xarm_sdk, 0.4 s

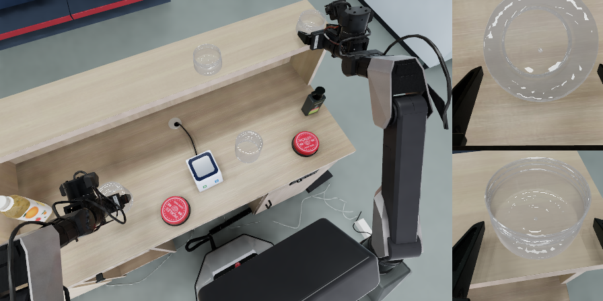R 608 -545 297, 92 -17 -34, -18 -98 0, 95. L 468 267 88, 41 -6 -91, -14 -99 0, 105. Camera 152 27 846, 36 -20 -91, -48 -88 0
right.set_servo_cartesian([608.2, -545.3, 296.7, -179.7, -70.0, -10.4])
right.set_gripper_position(764)
left.set_servo_cartesian([468.3, 267.1, 88.4, -180.0, -24.4, -8.2])
left.set_gripper_position(844)

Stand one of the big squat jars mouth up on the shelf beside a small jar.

right.set_servo_cartesian([574.3, -525.2, 318.3, -172.4, -68.7, -16.2])
right.set_gripper_position(781)
left.set_servo_cartesian([486.5, 263.7, 68.7, -180.0, -25.0, -8.2])
left.set_gripper_position(847)
